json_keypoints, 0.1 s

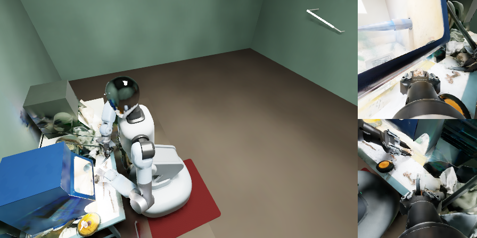R 299 -271 18, 24 20 -95, 65 -76 1, 22. L 429 -102 10, 60 -52 -61, -65 -76 0, 42. Camera 41 835 1366, -28 -68 -68, -93 38 0
{"right": {"points": [269.8, -295.3, 131.8, 285.3, -255.4, 17.7, 312.6, -287.4, 18.0]}, "left": {"points": [357.3, -40.5, 83.6, 409.0, -125.8, 10.2, 449.3, -79.2, 10.3]}}

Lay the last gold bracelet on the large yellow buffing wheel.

{"right": {"points": [266.8, -294.8, 149.1, 289.5, -263.1, 35.1, 302.4, -278.4, 35.2]}, "left": {"points": [349.4, -37.4, 96.3, 415.0, -107.0, 23.1, 428.0, -91.9, 23.2]}}
